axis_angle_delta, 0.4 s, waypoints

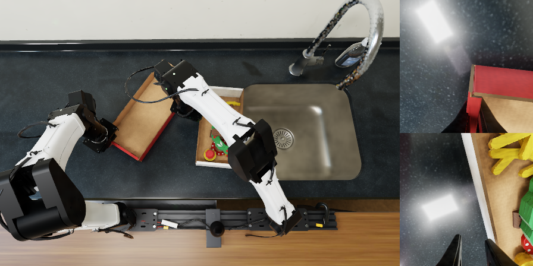R 344 33 79, -2 -9 -100, -33 -94 10, 22. L 265 327 31, -1 0 -100, 84 -53 -1, 8. Camera 90 1 780, 26 1 -96, 0 -100 -1

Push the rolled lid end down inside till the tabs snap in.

right position: -2.7 3.0 4.9; rotation: 0.51 -0.47 0.72 17.0; gripper: 2.1
left position: 2.3 5.4 0.3; rotation: -0.08 -0.05 -1.00 14.9; gripper: 0.0
